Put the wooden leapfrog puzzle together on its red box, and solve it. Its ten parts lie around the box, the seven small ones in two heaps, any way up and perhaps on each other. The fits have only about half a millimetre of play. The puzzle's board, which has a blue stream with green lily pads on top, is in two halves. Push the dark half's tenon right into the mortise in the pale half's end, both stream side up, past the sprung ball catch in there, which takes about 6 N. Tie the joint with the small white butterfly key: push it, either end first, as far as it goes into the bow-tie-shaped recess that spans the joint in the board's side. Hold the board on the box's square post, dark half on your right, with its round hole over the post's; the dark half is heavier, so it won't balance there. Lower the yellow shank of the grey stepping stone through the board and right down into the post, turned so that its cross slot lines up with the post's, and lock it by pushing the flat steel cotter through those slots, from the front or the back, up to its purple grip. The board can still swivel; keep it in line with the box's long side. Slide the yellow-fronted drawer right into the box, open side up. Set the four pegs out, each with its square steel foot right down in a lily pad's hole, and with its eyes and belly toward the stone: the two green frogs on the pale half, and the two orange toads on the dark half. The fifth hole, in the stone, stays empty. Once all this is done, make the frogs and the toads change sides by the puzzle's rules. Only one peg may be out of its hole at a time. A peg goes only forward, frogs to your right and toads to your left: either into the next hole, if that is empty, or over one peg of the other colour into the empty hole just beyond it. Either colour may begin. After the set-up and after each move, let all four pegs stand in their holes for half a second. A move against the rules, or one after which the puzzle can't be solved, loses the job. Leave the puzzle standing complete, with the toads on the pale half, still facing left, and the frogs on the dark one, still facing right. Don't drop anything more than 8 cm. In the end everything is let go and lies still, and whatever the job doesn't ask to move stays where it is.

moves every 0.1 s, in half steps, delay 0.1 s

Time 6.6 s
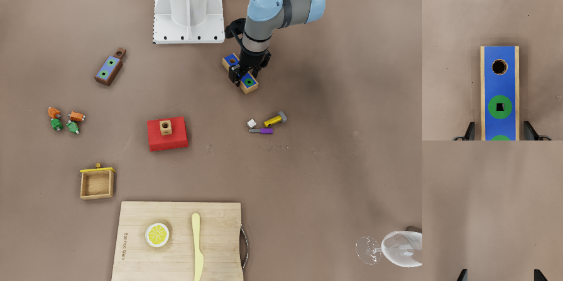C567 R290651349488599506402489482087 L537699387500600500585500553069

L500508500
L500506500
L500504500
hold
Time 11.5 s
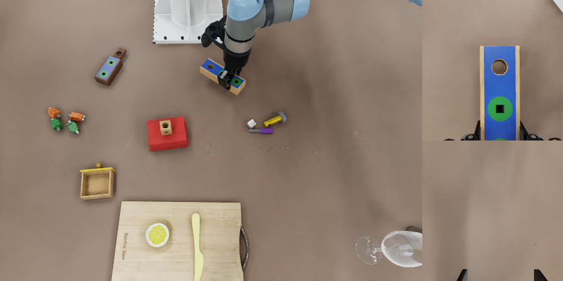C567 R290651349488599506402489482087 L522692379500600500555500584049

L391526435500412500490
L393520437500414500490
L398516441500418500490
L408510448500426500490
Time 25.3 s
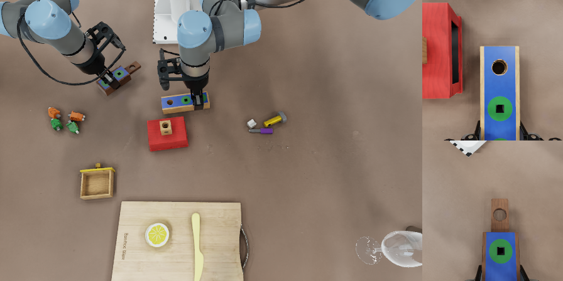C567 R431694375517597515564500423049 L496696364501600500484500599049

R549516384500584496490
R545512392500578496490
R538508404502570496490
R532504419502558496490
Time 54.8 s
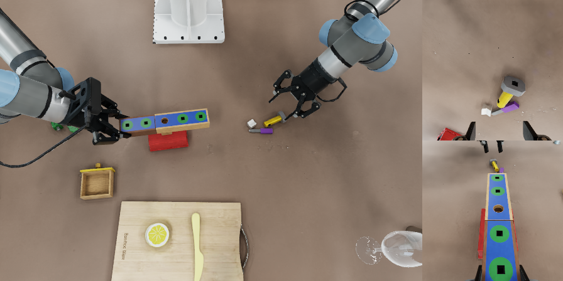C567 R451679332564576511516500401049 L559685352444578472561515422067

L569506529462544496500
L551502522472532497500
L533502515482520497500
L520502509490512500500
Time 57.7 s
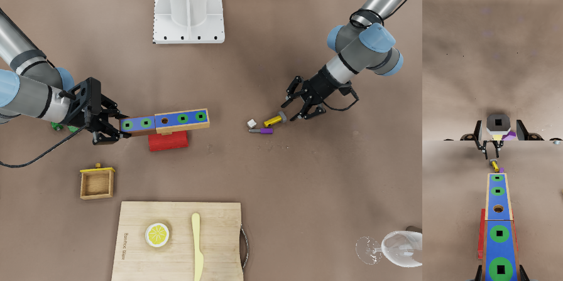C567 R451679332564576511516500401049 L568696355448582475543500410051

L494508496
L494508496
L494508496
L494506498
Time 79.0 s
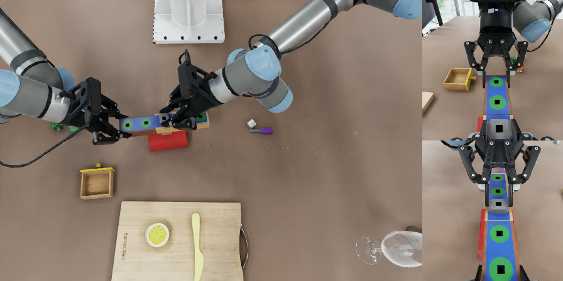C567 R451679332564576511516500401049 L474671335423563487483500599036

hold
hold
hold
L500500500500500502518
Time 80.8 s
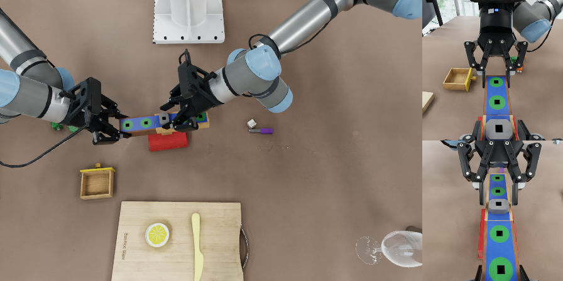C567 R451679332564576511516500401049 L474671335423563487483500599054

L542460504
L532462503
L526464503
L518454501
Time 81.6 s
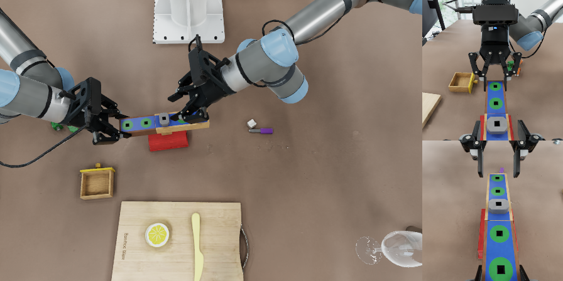C567 R451679332564576511516500401049 L480659336423563487484500599054

L504426498
L504456498
L504478498
L504490498
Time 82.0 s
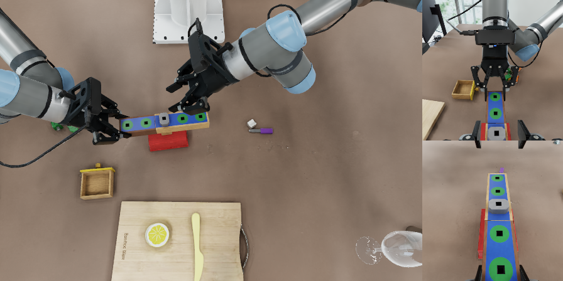C567 R451679332564576511516500401049 L480649336423563487484500599054

L502496498
L502502500
hold
L500504500
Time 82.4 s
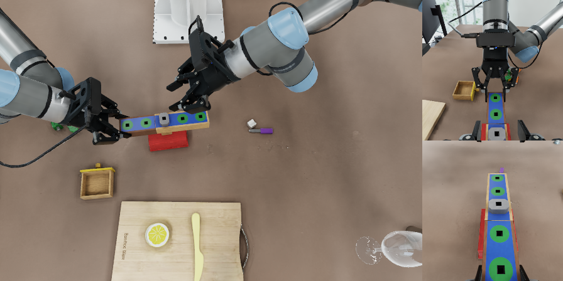C567 R451679332564576511516500401049 L481648336423563487483500599054

L500504500
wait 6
L506506500498500496500
L528526493499500488500
L565556489495502474500
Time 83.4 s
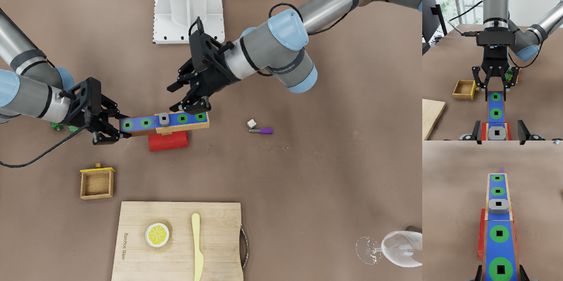C567 R451679332564576511516500401049 L481649336424563487483501599054

L609590483496502460500
L655618481494504446500
L699638485497508434500
L736648494499510424500
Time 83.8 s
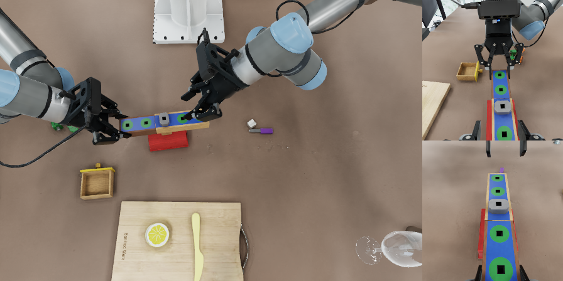C567 R451679332564576511516500401049 L492659335434573486484505599054

L692614498501510440500
L710610511505512438500
L721600522509514438500
L737596534513514437500
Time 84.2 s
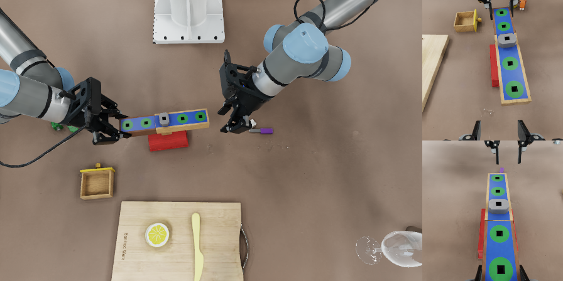C567 R451679332564576511516500401049 L520676335459590489491508599054

L736584542517514439500
L710566545518514447500
L665546537516510461500
L609526527511508474500
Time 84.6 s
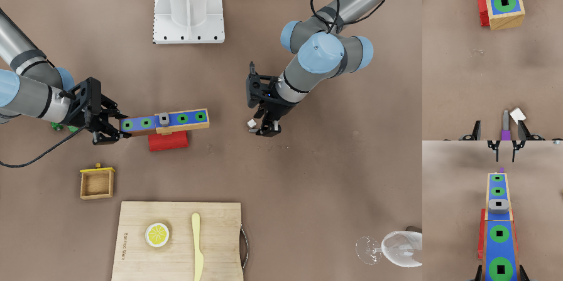C567 R451679332564576511516500401049 L544686339479598496498504600054

L565512517507504486500
L534504507502502492500
L516500503
L508498500
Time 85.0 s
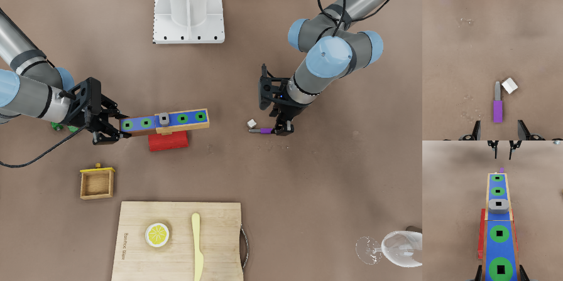C567 R451679332564576511516500401049 L554688341487599500501500600054

L504498498
hold
hold
hold
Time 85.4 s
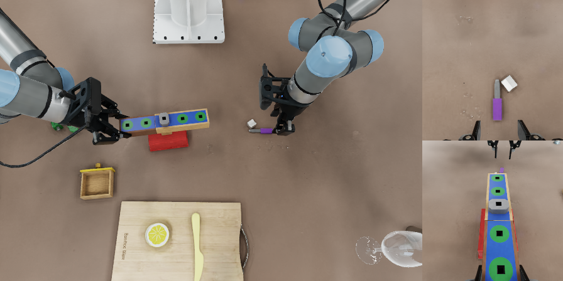C567 R451679332564576511516500401049 L555688341488599500501500600054

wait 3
L500510500500500502477
L500520502500500502477
L500528502502500500477
L500528504
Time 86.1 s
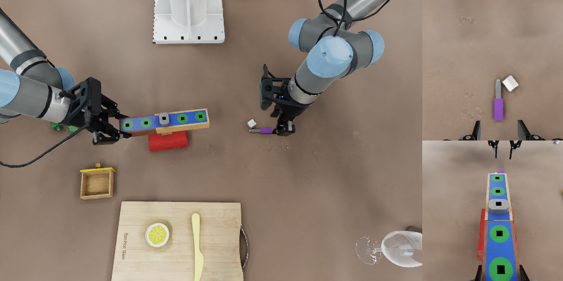C567 R451679332564576511516500401049 L555689341488599499501501600047

L498528504502502500491
L496526504
L496526502
L496526504
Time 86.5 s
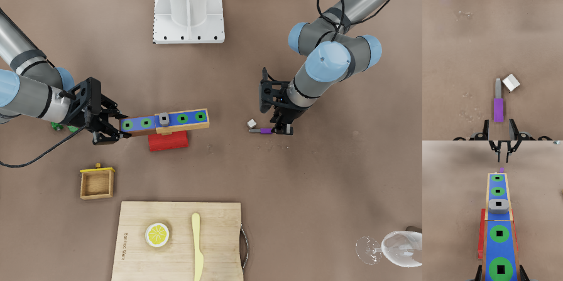C567 R451679332564576511516500401049 L555692341488599500501500600031

L496522502
L496520502
L496518502
L496518502
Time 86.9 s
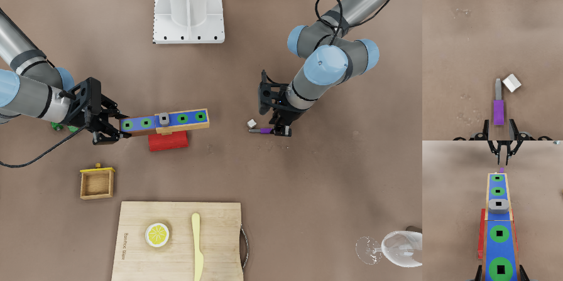C567 R451679332564576511516500401049 L555695341488599500501500600031

L498514502
L498514502
L496512502
L496512504
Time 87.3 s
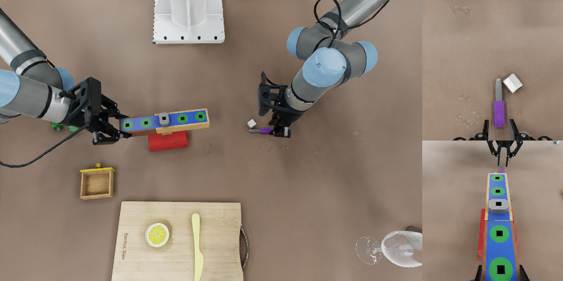C567 R451679332564576511516500401049 L555696341488599500501500600031

L496512504
L496512504
L496512502
L496512502
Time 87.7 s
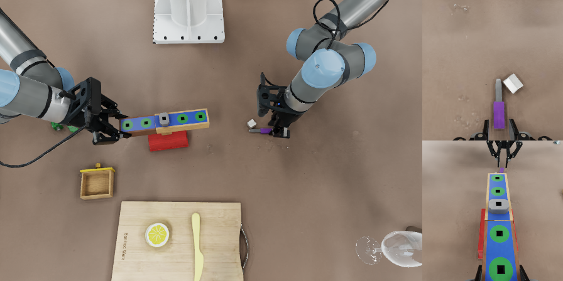C567 R451679332564576511516500401049 L555697341488599500501500600031

L496510502
L496510502
L496510502
L498510502
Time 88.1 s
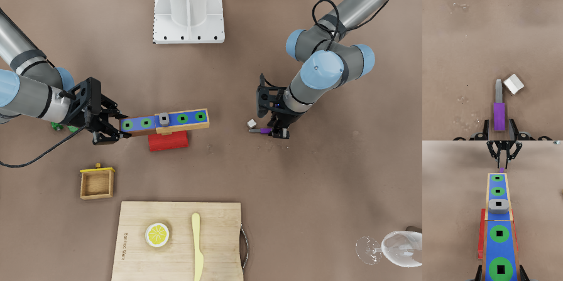C567 R451679332564576511516500401049 L555698341488599500501500600031

L498510502
L498510502
L496510502
L496510502
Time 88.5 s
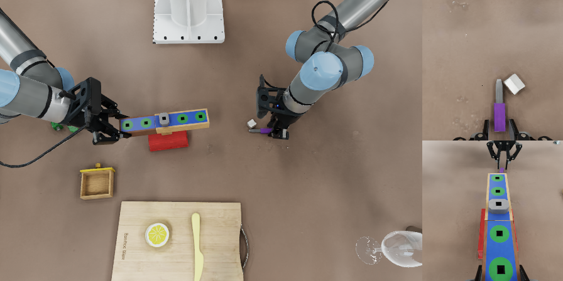C567 R451679332564576511516500401049 L555699341488599500501500600031

L496508504
L496506504
L498504504
L498502502
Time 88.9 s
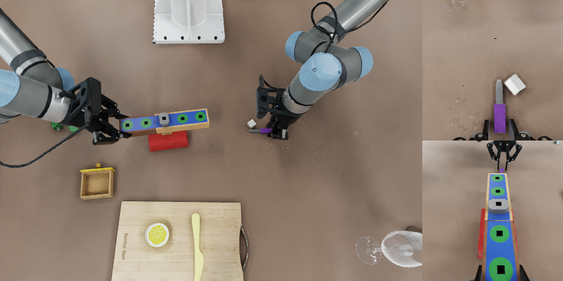C567 R451679332564576511516500401049 L554700341488599500501500600031

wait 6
L500500500500500500470
L500500500500500500470
L500500500500500500470
hold
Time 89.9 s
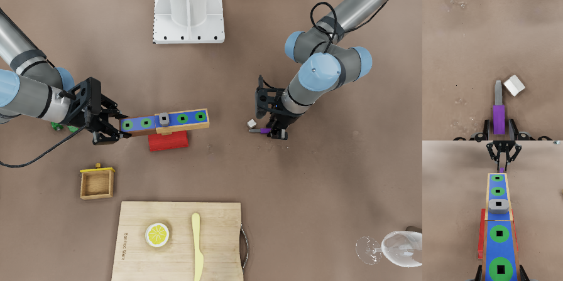C567 R451679332564576511516500401049 L554700342488599500502500600024

L500500500500500500484
L500500500500500500485
L500500500500500500485
L500500500500500500485
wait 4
L500460500
L500420500
L500382500
L504356498
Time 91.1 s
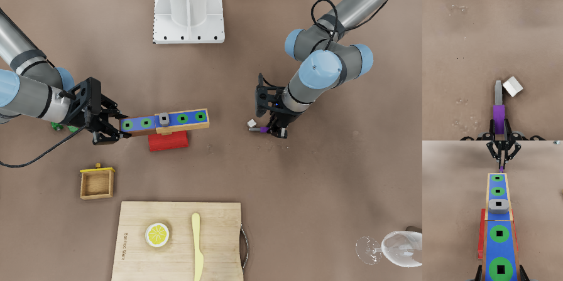C567 R451679332564576511516500401049 L554695342488599500502500600016

L504384500
L504418500
L504452500
L502476500
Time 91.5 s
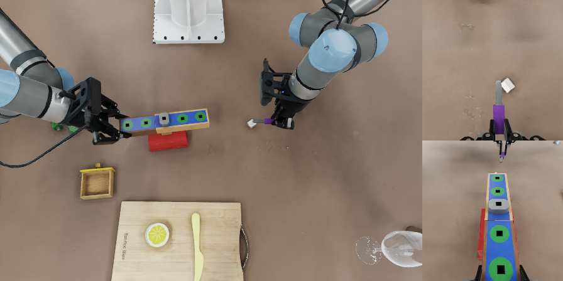C567 R451679332564576511516500401049 L554682342488599500502500600016

L502490500
hold
L500506500
L500508500
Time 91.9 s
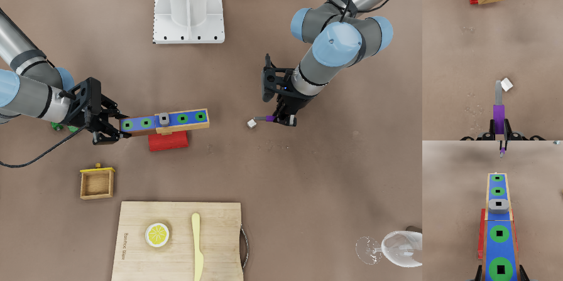C567 R451679332564576511516500401049 L554679342488599500502500600016

L500508500
L500508500
L500506500
L498504500
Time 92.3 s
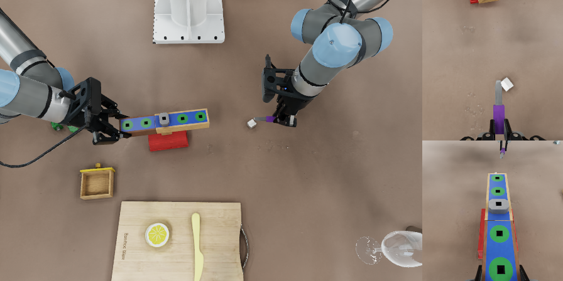C567 R451679332564576511516500401049 L554680342487599500502500600016

hold
hold
hold
hold
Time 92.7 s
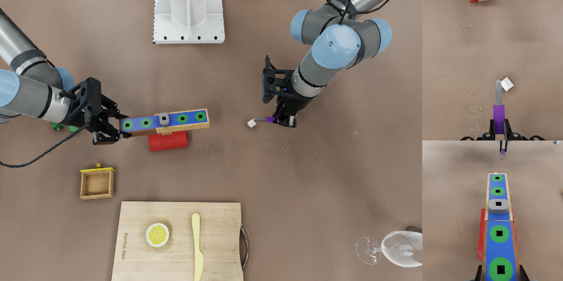C567 R451679332564576511516500401049 L554680342488599500502500600016

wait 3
L496498502500498500490
L486500507500492498490
L467502515500482496490
L447506526500470494490
L424506537502458494490
L406506548502446494490
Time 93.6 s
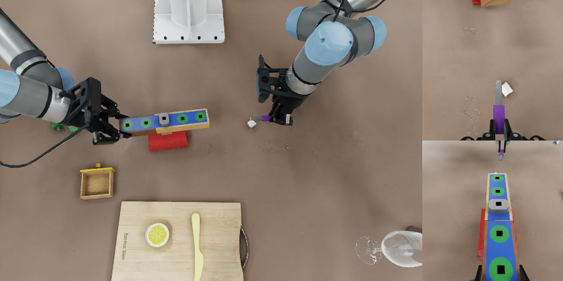C567 R451679332564576511516500401049 L551680343489599500495500600016

L391504557500438494490
L381502567500430492490
L375498573498426492490
L374496579498424494490
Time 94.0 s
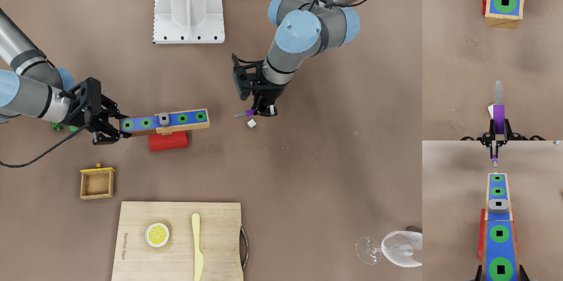C567 R451679332564576511516500401049 L538681349492600498471500596016

L376492581498426496490
L384488581496428498490
L394486577496434498490
L409486570496442498490
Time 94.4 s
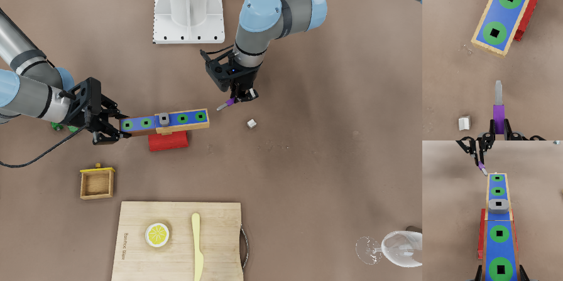C567 R451679332564576511516500401049 L522680360496600495440502580016

L425486559496452500490
L446490544498466500490
L465494528498478500490
L479496517500488500490
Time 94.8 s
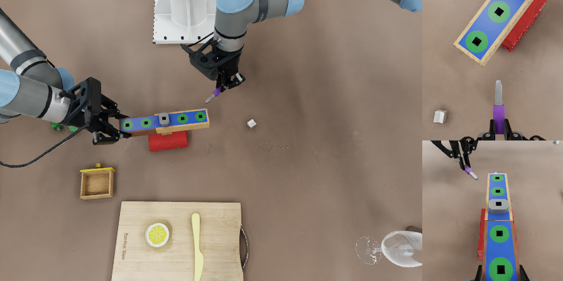C567 R451679332564576511516500401049 L513678366497600493426503567016

L490498510500494500490
L496500504
hold
hold
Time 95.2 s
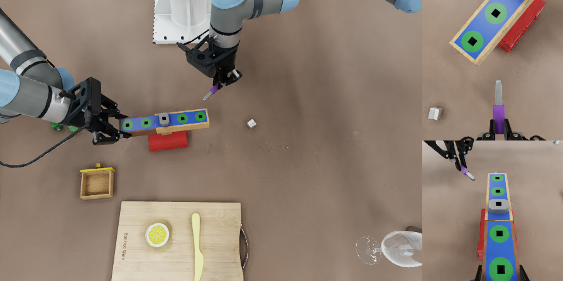C567 R451679332564576511516500401049 L512678367498600493424503565016

hold
L496502500500496500490
L484506495498490500490
L466512489498478500490
L447520482496466500490
L425526477496454502490
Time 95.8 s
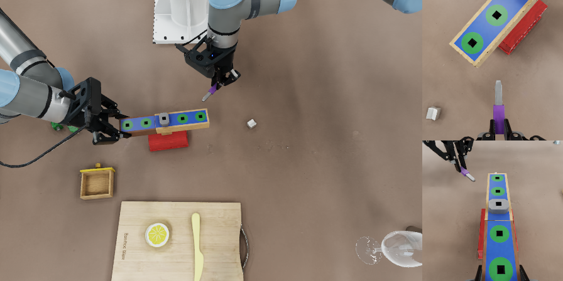C567 R451679332564576511516500401049 L509679367498600492420503561016

L407530472494442502490
L391530469494434504490
L379530469492426504490
L373526470492422504490
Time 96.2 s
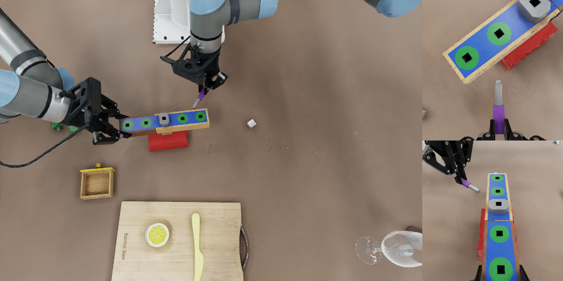C567 R451679332564576511516500401049 L498682363500599489408504539016

L371522472490422506490
L373518476490424506490
L381512479490430506490
L395508483492438506490
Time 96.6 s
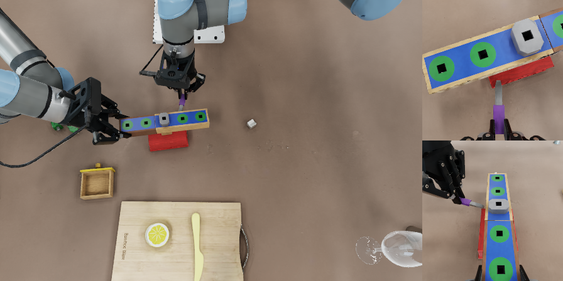C567 R451679332564576511516500401049 L484685360501599486401503511016

L412506488494448506490
L436504491496462506490
L458502494496474504490
L476500497498486502490
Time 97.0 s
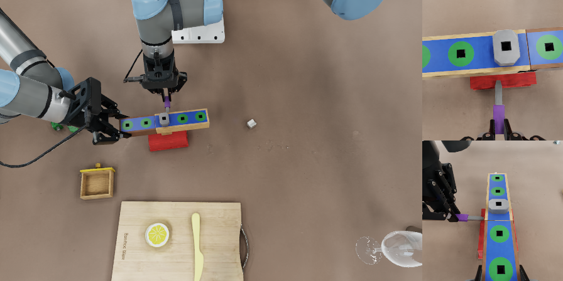C567 R451679332564576511516500401049 L473685359503599483401501489016

L488500497498492500490
L494500500
hold
hold
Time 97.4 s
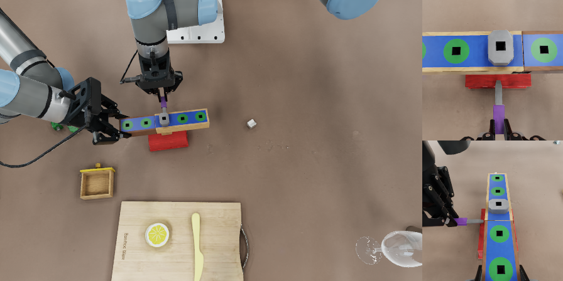C567 R451679332564576511516500401049 L471685359503598482401500484016

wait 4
L500500498
L500500496
L500500494
L500500492502500502490
L500498490
L502498490
L502498490
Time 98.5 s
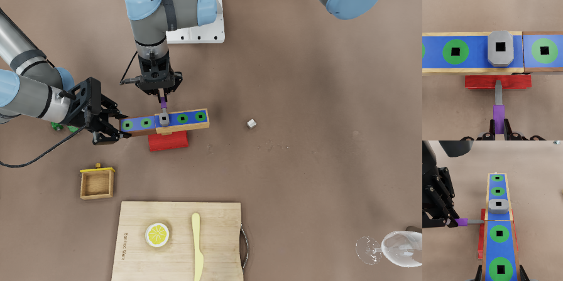C567 R451679332564576511516500401049 L471686358503598483401500483016

L502498490
L502498490
L502498492
L500498492
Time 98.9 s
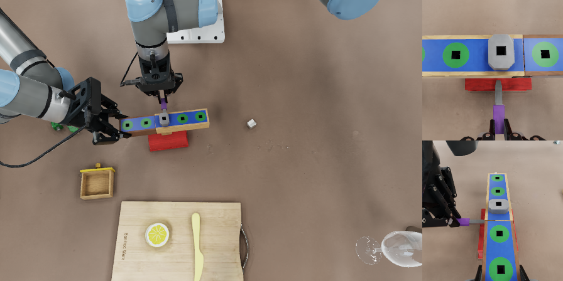C567 R451679332564576511516500401049 L471686357503599483401500483016

L500498490
L500498490502500500490
L500498490
L500498490
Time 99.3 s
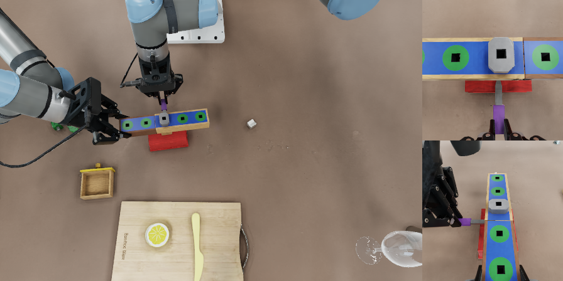C567 R451679332564576511516500401049 L471686356503599483401500483016

L500498492
L500498494
L500498496
L500498496
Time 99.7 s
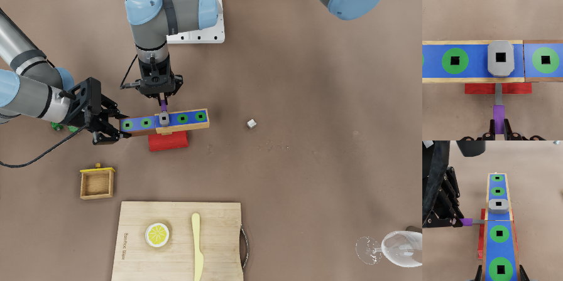C567 R451679332564576511516500401049 L472685356503599484401500483016

L500498496
L500500494
L500500494
L500500496
L500500496
hold
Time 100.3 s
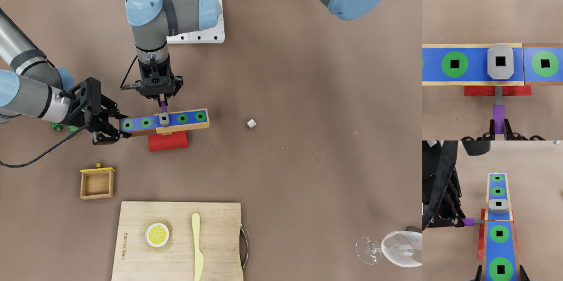C567 R451679332564576511516500401049 L472685355503599484401500483016

L500500496
hold
L502500496
hold
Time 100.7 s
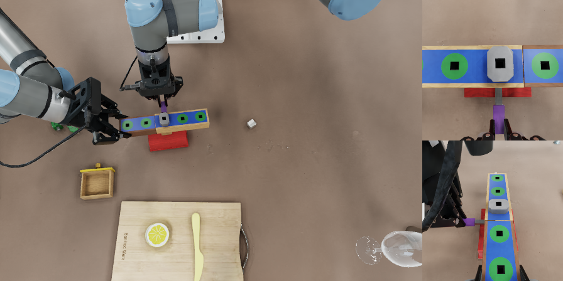C567 R451679332564576511516500401049 L472685354503599484401500483016

L502500496
L502502496
L502502494
L502502494
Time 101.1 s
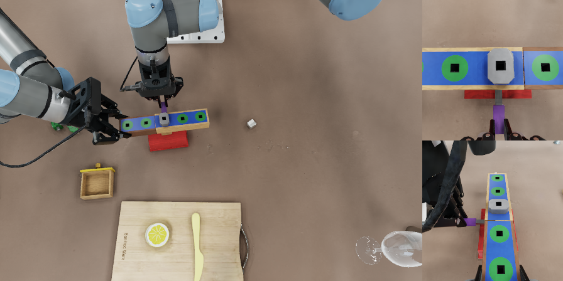C567 R451679332564576511516500401049 L472685354503599484401500483016

L500500494
L500500494
L500500494
L502500494
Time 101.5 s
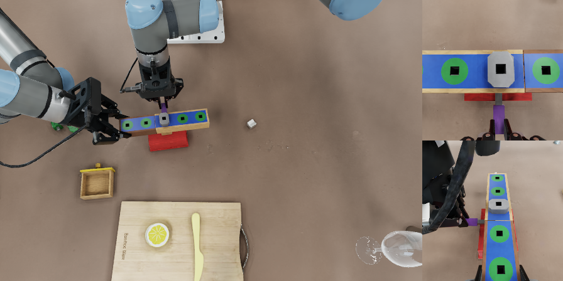C567 R451679332564576511516500401049 L472685353503599484401500483016

L502500492
L502500494
L502500492
L502500494
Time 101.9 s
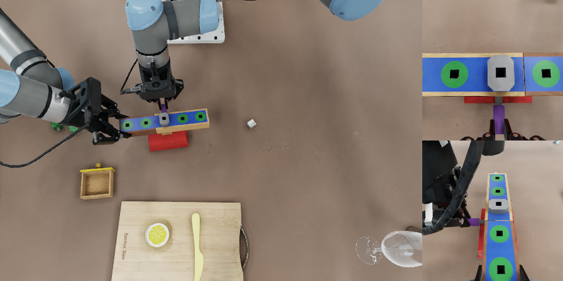C567 R451679332564576511516500401049 L472685352503599484401500483016

L502500492
L502500492
L502500494
L502500494
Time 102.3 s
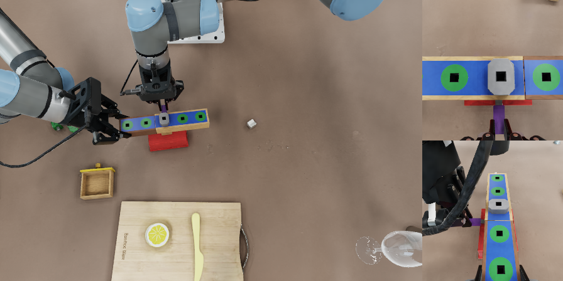C567 R451679332564576511516500401049 L472685351503599484401500483016

L502500494
L502500492
L502500492
L502502492
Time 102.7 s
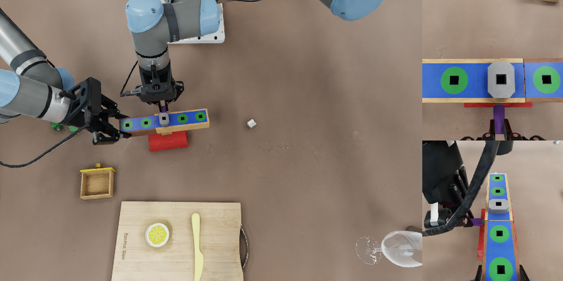C567 R451679332564576511516500401049 L472685350503599484401500483016

L502502492
L502500492
L502500492
L502500492
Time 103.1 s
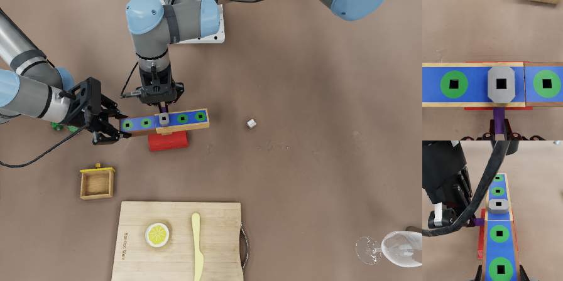C567 R451679332564576511516500401049 L473685349503599484401500483016

L502500494
L502500492
L502500492
L502500492
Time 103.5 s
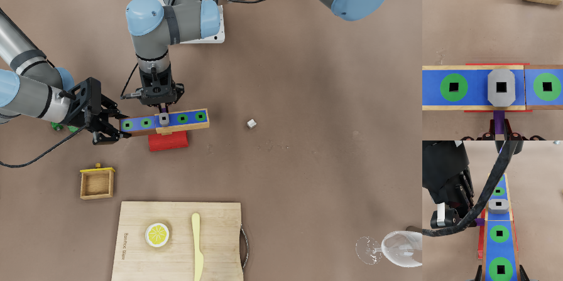C567 R451679332564576511516500401049 L473685348503599484401500483016

L502500492
L502500492
L502500492
L502500492
